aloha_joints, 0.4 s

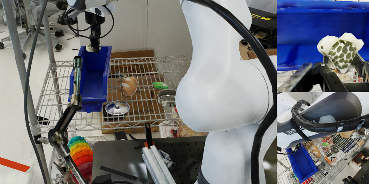R joints 20 49 8 -71 -11 126 120, 714 333 192, 12 3 -99, 99 0 12, 44. Camera -456 200 713, 85 -3 -53, -3 -100 0
[0.342, 0.857, 0.147, -1.241, -0.193, 2.208, 2.101, 0.49]

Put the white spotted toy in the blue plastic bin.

[0.399, 0.988, 0.105, -1.061, -0.223, 2.175, 2.169, 0.06]
